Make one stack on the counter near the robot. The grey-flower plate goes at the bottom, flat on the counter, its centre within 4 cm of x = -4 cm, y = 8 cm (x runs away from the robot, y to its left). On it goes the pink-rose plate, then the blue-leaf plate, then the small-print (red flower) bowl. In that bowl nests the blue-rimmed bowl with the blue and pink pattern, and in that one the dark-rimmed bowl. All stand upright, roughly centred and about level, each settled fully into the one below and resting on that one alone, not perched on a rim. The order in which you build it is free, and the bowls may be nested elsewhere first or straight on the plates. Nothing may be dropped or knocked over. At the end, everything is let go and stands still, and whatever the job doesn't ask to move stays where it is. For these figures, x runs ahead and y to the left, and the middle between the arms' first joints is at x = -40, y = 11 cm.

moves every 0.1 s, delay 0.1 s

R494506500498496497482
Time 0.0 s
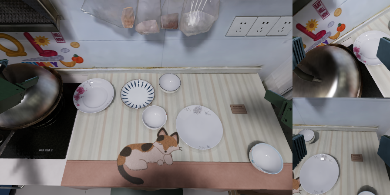C561 R590584302500560580600499501086e663573263 L408586324504561579584541464086e346596286

R486511501497491494482
R470526502494480486463e493503509
R456541502490470479468e485507519
R449548502489464477477
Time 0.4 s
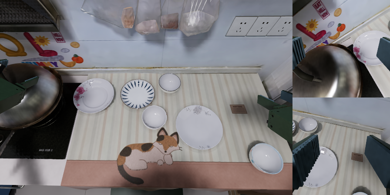C561 R582592303494566575596484522049e661575266 L408586324504561579584541464086e346596286

R445552503489460476489
R444554502491458476493
R443554502491457477500
R442554502492455478500
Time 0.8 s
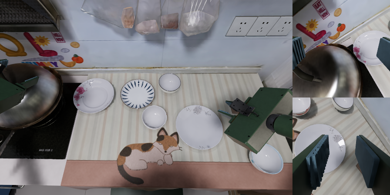C561 R558617306482583552548462579031e646585282 L408586324504561579584541464086e346596286

R442554501493454479500
R444553501493455480500
R445551501493455481500
R448547500494457484500
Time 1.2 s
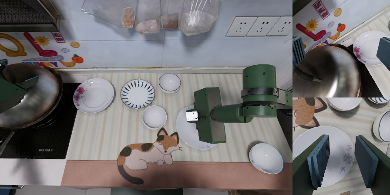C561 R538637308481593531485466593030e630596294 L408586324504561579584541464086e346596286

R451544499494459486500
R464532499496471491500
R475520498497481495500
R487509498499490497500
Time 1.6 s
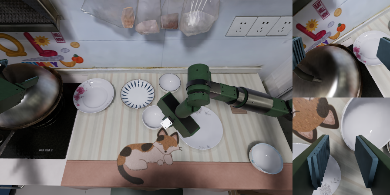C561 R522653309487598515437480575030e612603301 L408586324504561579584541464086e346596286

R494501498
R497498498
R497499499
R497499499
R497498498
R498499499
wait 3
R498505499
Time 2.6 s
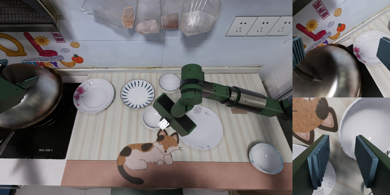C561 R520654309488598514432481571030e608605301 L408586324504561579584541464086e346596286

R496510498
R496516499
R496520501
R497520502
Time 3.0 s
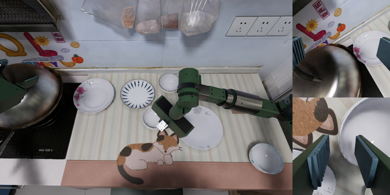C561 R519659308488598514432481571030e608607301 L408586324504561579584541464086e346596286

R498518502
R498513502
R499508501
R500504500
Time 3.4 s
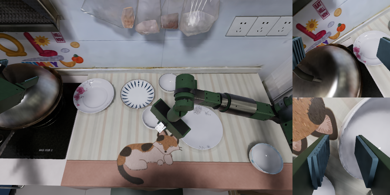C561 R518665309488598514432481571030e608610301 L408586324504561579584541464086e346596286

hold
hold
hold
R500499500500500500469
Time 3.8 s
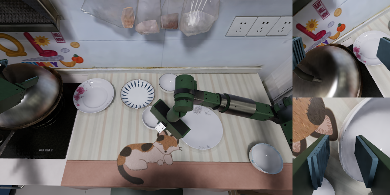C561 R518666309488598514432481571030e608611301 L408586324504561579584541464086e346596286

R500499500500500500469
R500499500500500500485
hold
R500494500
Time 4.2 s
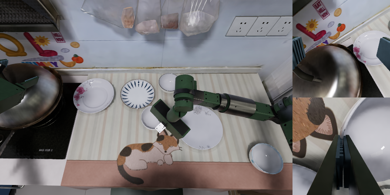C561 R518666309488598514432481571002e608610301 L408586324504561579584541464086e346596286

R500489500
R503478503
R507469505500499500499
R519468515500497501499
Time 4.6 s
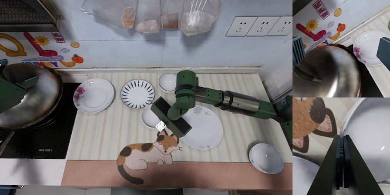C561 R518660309488598514432482571002e609608301 L408586324504561579584541464086e346596286

R531471524500496501499
R542480532500496500499
R547488535500495500499
R550494537500496500499
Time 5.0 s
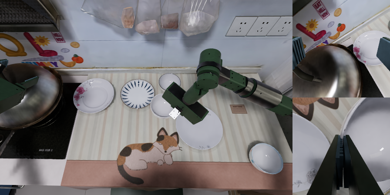C561 R532650319486598512426481565002e620603298 L408586324504561579584541464086e346596286

R551497537500495500499
R551501537500495500499
R551503537500495500499
R548508536500495500499
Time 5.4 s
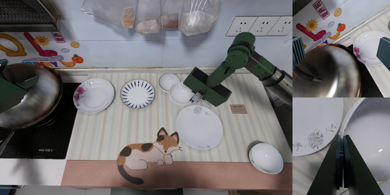C561 R554649335486598511421482558002e634603292 L408586324504561579584541464086e346596286

R546512534500496500499
R540517529500496500499
R535521525500497500499
R523519517499498500499
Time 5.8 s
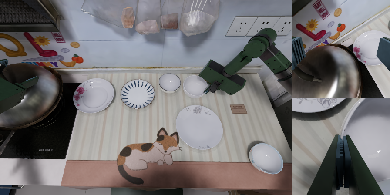C561 R572655348485598510417482552002e642605288 L408586324504561579584541464086e346596286

R514514510
R505506504
hold
hold
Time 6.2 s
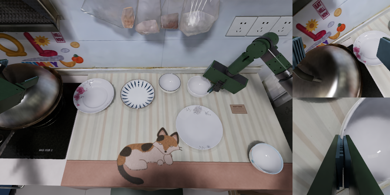C561 R578661351485599509416483552002e644608287 L408586324504561579584541464086e346596286

hold
R501503501499499500499
R502506503497499499499
R502511502
R500515500
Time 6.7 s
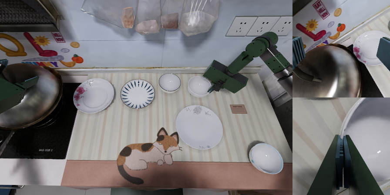C561 R578662353486599507416485552002e643609288 L408586324504561579584541464086e346596286

R500511500
R500507500
R500503500500500500523
R500500500500500500522
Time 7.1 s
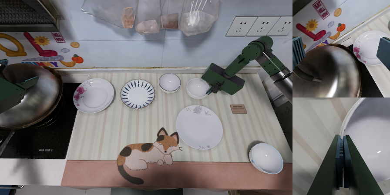C561 R578666352486599506416485552007e643610288 L408586324504561579584541464086e346596286

R500499500500500500512
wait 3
R500496499
R501491499
R503480498500502501500
